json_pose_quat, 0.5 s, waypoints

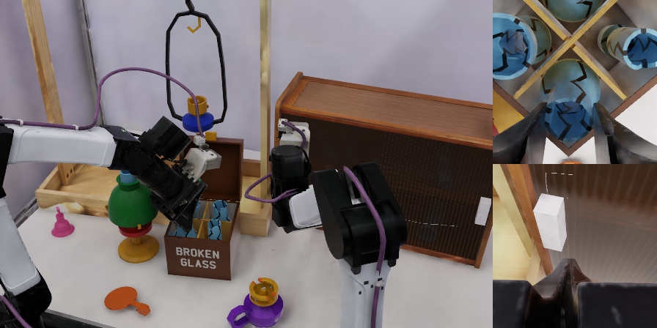R 448 -77 178, 97 19 -17, 20 -98 0, 0. L 291 109 129, 47 -32 -82, -55 -83 0, 33. Camera -545 -301 884, 79 26 -55, 31 -95 0
{"right": {"position": [0.448, -0.077, 0.178], "rotation": [0.064, -0.762, -0.074, -0.641], "gripper": 0.000}, "left": {"position": [0.291, 0.109, 0.129], "rotation": [0.087, 0.914, -0.276, 0.284], "gripper": 0.033}}

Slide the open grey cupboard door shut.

{"right": {"position": [0.449, -0.077, 0.178]}, "left": {"position": [0.292, 0.108, 0.119], "rotation": [0.091, 0.916, -0.275, 0.279], "gripper": 0.011}}
